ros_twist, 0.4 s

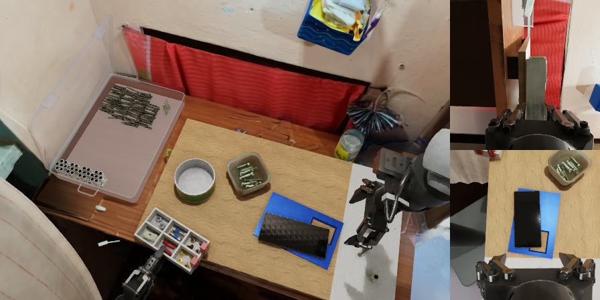R 299 -281 179, 11 19 -98, 85 -53 -1, 89. L 380 101 49, 68 -74 0, 1 0 100, 30. Camera 123 27 896, 49 -14 -86, -27 -96 0

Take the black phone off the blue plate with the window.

right_twist: {linear: {x: 0.072, y: 0.143, z: -0.083}, angular: {x: 0.22, y: -0.12, z: 0.02}}
right_gripper: {position: 0.089}
left_twist: {linear: {x: 0.000, y: 0.000, z: 0.000}, angular: {x: 0.00, y: 0.00, z: 0.00}}
left_gripper: {position: 0.000}
